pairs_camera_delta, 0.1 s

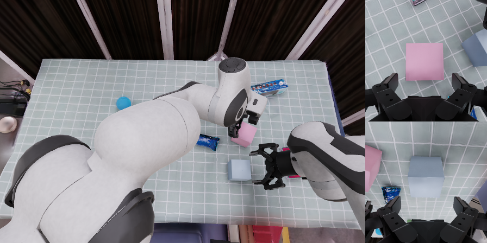R 246 162 713, -57 29 76, -1 93 -36, 85. L 223 17 793, 29 50 82, -48 82 -33, 85. Camera 842, 1 -36 -93

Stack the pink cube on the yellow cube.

R: position x=+0 y=+0 z=+0 rotation rx=+0.1 ry=+0.0 rz=-0.1 grip=-1 | L: position x=+15 y=+18 z=+33 rotation rx=+0.3 ry=-0.4 rz=-0.1 grip=-1
